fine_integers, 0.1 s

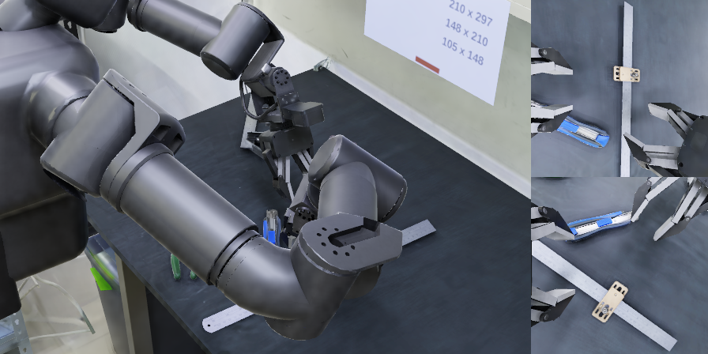R 358 -211 77, 24 30 -92, 52 -84 -14, 66. L 432 -84 82, -5 -50 -87, -99 10 -1, 42. Camera -327 -981 1020, 48 63 -61, 80 -60 0
35789,-21098,7731,-27716,-7493,-4686,6646,43214,-8435,8185,18154,-20194,4939,4186

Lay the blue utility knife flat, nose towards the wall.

34115,-19089,7648,-26795,-9445,-5585,7010,42956,-8587,8091,18107,-20194,4882,4226
